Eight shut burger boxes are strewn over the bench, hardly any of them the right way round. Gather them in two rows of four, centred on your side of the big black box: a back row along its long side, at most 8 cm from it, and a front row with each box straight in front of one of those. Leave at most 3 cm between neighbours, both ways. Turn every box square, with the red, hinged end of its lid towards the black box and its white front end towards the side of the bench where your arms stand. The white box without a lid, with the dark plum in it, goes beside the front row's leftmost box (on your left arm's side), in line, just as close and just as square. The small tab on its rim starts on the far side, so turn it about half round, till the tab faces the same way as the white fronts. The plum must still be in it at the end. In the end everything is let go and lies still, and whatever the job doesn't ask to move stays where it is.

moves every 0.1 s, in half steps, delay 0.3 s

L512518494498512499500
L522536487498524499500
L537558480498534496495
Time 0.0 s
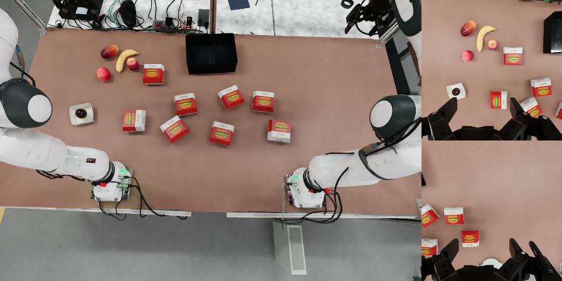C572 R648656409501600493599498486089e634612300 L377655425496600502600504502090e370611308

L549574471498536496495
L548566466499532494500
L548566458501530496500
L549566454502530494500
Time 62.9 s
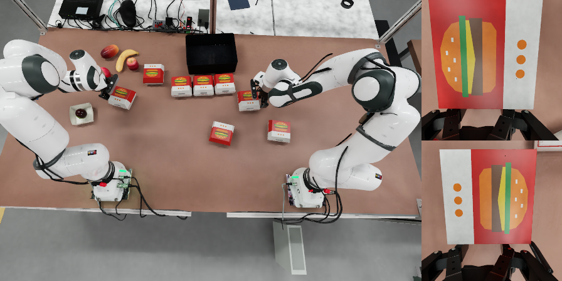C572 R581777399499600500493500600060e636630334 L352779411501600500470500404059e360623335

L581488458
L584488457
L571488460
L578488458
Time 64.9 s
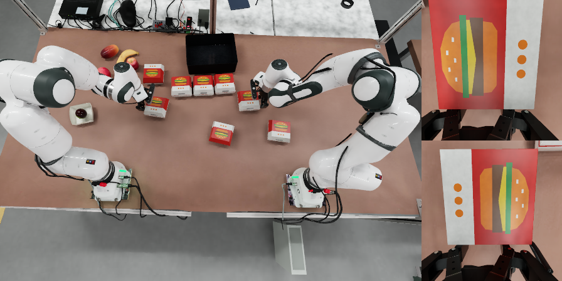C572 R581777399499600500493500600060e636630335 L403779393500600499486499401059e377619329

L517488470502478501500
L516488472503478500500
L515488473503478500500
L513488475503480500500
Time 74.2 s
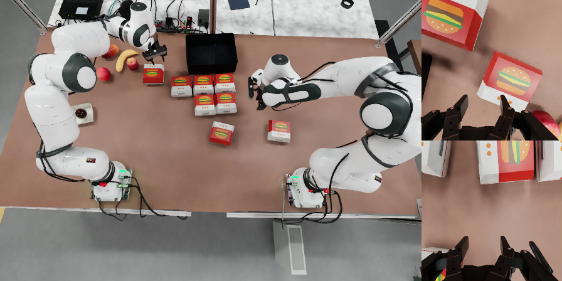C572 R573757384497600495501505600060e627616312 L422754456501600501408501462059e379640353

R610490465511506495500 L453512560498534503500
R598490475512504494500 L459512552499526502500
R604488477513506492500 L461512546499526502500
R603488474512506494500 L463512540497528500500
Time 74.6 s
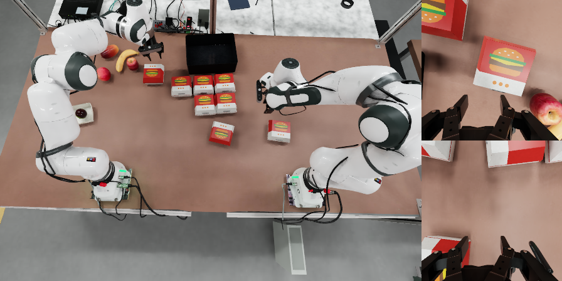C572 R582757379497600494503506600060e624613302 L417754462501600501403501475059e377644356

R612488468511506495500 L463510537497534500500
R592488476511504495500 L465510534497526500500
R592486473514504495500 L470522527499516502500
R591484470514506495500 L473536523499508502500e470546527
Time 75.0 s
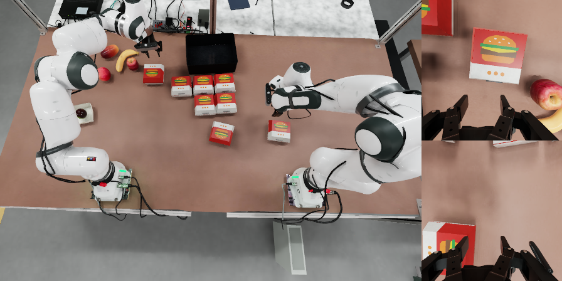C572 R594757375498600495505506600060e620611294 L415754466501600501401501488059e376647359

R602486466512506497500 L476546519498506503500e467548528
R586484474512506497500 L479540519
R589484474512506497500 L475548521
R591484470512508497500 L473554523
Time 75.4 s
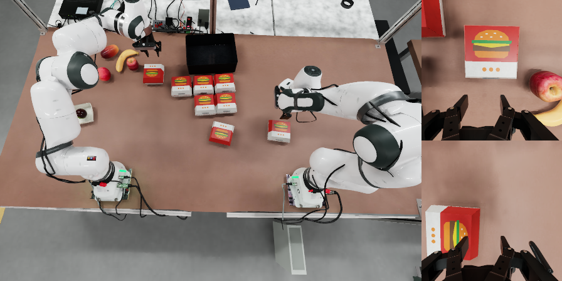C572 R605757370498600495507505600060e618611288 L414756468500600501400500497059e375650360

R584486470512508497500 L475562524
R577486472512508497500 L478570523
R554484463504506498500 L478574526e471562529
R539484454496504499500 L477574525e470564527
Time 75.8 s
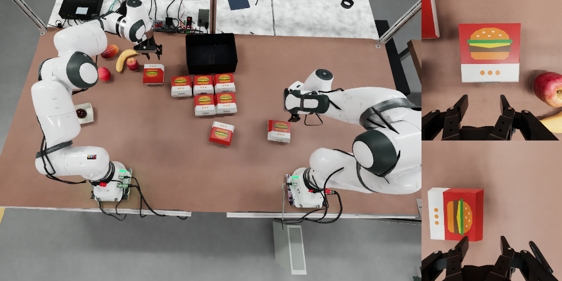C572 R616757367498600495510505599060e617610283 L414762467500600499400500499059e373653362

R526484445490502500500 L478566526
R522484439486502502500 L477560528502494497500
R521484438484500501500 L477542528502494497500
R522484437483500503500 L478526526
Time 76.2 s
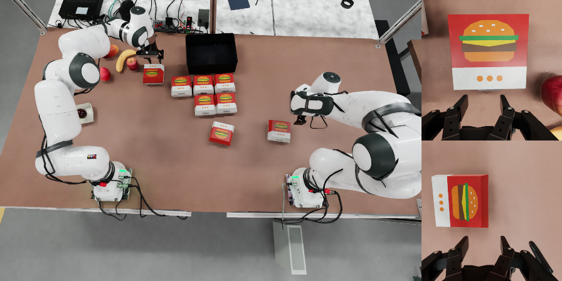C572 R623757362499600492513508599060e617610280 L414771467499600499400499500059e372658364

R521484438483500503500 L478512526
R522484439483498503500 L477506525
R524502458490498500500 L478506523
R522522477 L476508522e470530510
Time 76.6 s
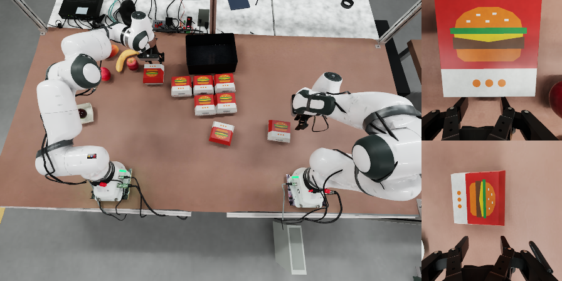C572 R623757353496598481514520597060e617611279 L414777467500600499400500499059e371662366

R519540487 L476510519e469532512
R517558490 L476510519
R514570495 L473512517
R512574497 L471510516
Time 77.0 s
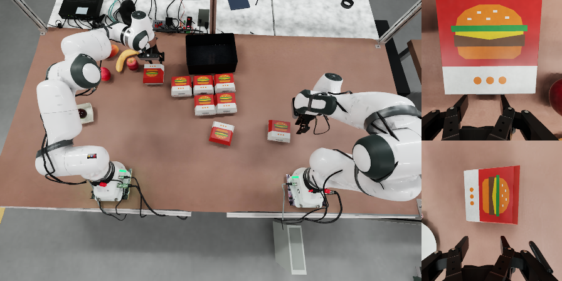C572 R624758347496596474513526596060e617610279 L414776468500600500400500499059e371662366

R510558500 L473510517
R510552500 L475508517
R509546502 L475508517
R509540504 L473508517
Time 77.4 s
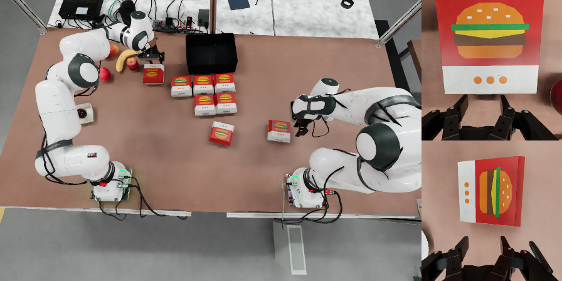C572 R625765346497597474512526596060e621610287 L414777468501600500400501499059e369663366

R509536504 L473508517e473532510
R508532503 L477508515e473530510
R508530506 L482508514
R508528506 L483508513
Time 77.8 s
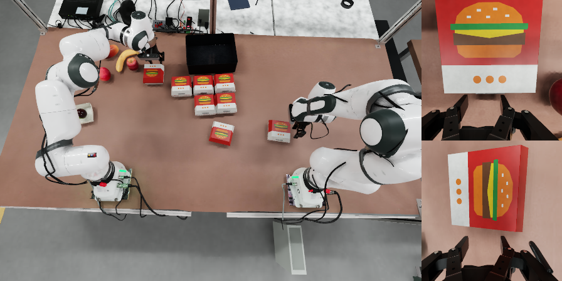C572 R625771346496596473512527596060e625611295 L413776468500600500400500499059e369663366

R508528506 L485508511
R506524505 L485506511
R506518505 L486506509
R508512506 L485504511
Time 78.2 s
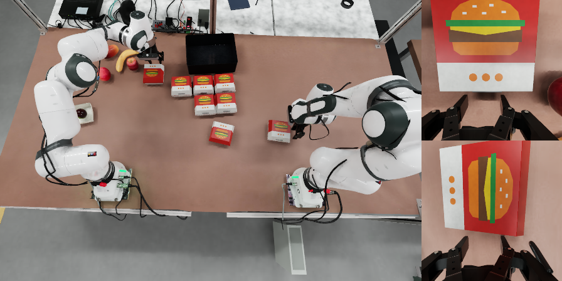C572 R625775346497596473511527596060e628612300 L413777469500600500400500499059e367665367

R510508507506504499500 L485506511
R511506505504504498500 L483506510
R512506504504504498500 L483506510
R512506504 L483506510
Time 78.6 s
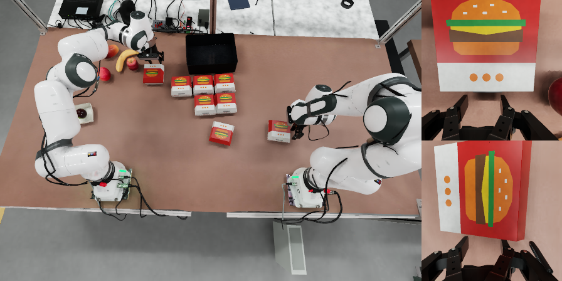C572 R624777346496596473511527596060e630612302 L413777469501600500400501499059e367665367

R510506503 L483506510
R510506503 L483506510
R510506503 L487506508
R510506503 L492504507
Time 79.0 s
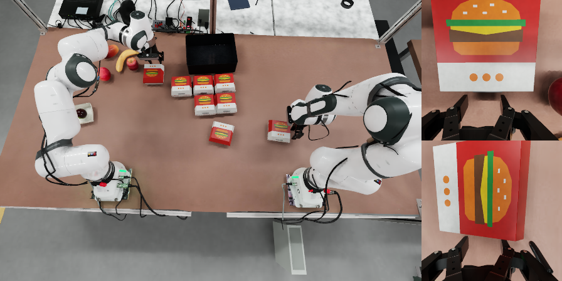C572 R624777346496596473512527596060e630612303 L413777469500600500400500499059e366665367

R510506503 L498502503
R510506503
R507506500
R505504496
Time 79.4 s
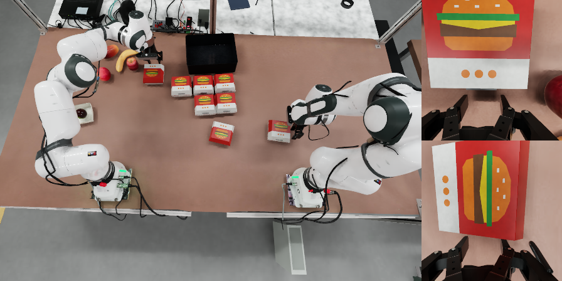C572 R625777346496596474512527596060e630612303 L411778470500600500400500497059e365666367

R504502495
R502502497
R502500497
R502500497
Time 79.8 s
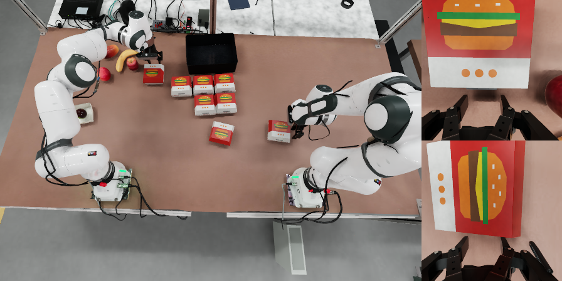C572 R625777347496597474513526596060e631612303 L411778470501600500400501497059e365667367

R502500497
R502500497
R502500497
R502500497
R504500495
R504500495
R504500498
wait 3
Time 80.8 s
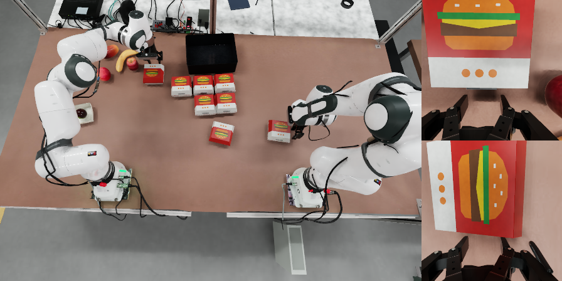C572 R625777346496597475513526596060e631612303 L411778470500600500400500497059e365667367

R487498501 L500500483
R470498503503500500500 L502500464
R450498498503514500500 L501500441
R430498491500526500500 L499498420
R419498482499538502500 L495494402
R419498482499544502500 L488490387
R437498488499534502500 L486488401
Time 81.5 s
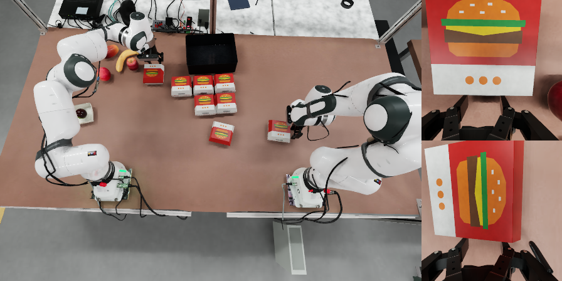C572 R623778347496597475517525595060e630612303 L412779467500600499400500497059e365665367

R440496491500534500500 L485490392
R439496492502536501500 L484492387
R442496495502532501500 L486494398
R438496497502534501500 L486494391
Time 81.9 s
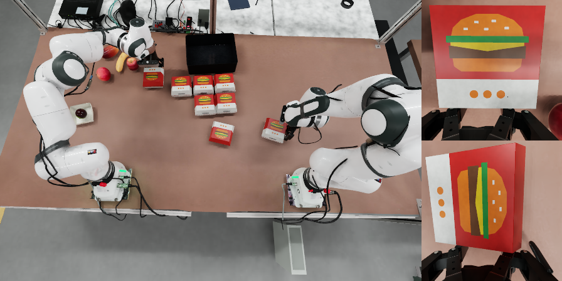C572 R613778345491597476534526590060e627612303 L413778457501600500400501497059e361657363

R434496499502538501500 L484494387
R440496501502532501500 L484494397
R435496504503536500500 L483494391
R427496508504542498500 L482494390
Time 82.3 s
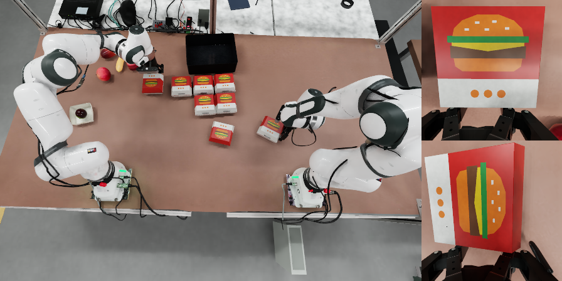C572 R606778344487597478550526583060e626612303 L414778445501600499400501497059e359649359

R418498514508548496500 L473492391502486501500
R413498518510550493500 L464492394502474501500
R421500516510542493500 L457492396500460503500
R432500515510536493500 L453490398500452503500
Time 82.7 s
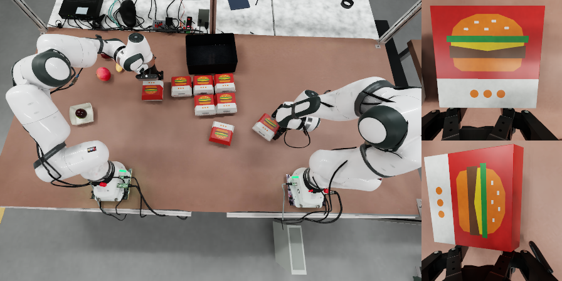C572 R599777345485597482566523572060e624612302 L414778433501600499400501497059e358642354

R443500513508530493500 L456490398502446501500
R451502513506526492500 L461490397502444501500
R445502521506532492500 L465490395500442500500
R438502531506540492500 L470490396500440500500
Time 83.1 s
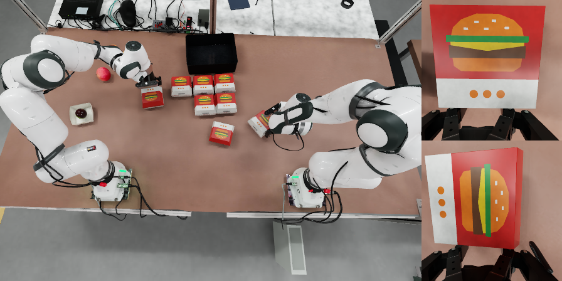C572 R590777348488599491581515557060e621613302 L411778422500600499402500479059e357636349

R432502542505546489500 L474488397500440500500
R429502550505550486500 L480488399502440501500
R431502556504550488500 L498488404502456501500
R433504560500552490500 L515488409502472501500
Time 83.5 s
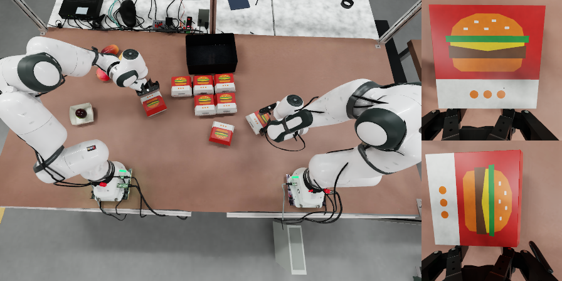C572 R584777350493600497590507542060e620614305 L410779410500600499412500453059e359630343

R442504562498548493500 L532488409502484501500
R451504563496546495500 L544490410503490500500
R464504553497534498500 L536490424503492500500
R469502552497534498500 L537488423503494500500
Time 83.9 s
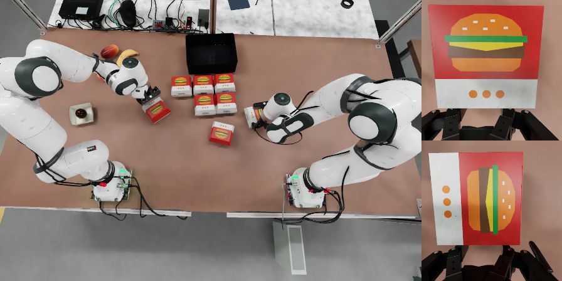C572 R575777357498600501599502517060e618616309 L412779398500600499422499438059e363625338

R471502553497536498500 L537488423503494500500
R473500547497532498500 L531488431503494500500
R470498555497534498500 L534490426503492500500
R471498560497540498500 L537490423503492500500
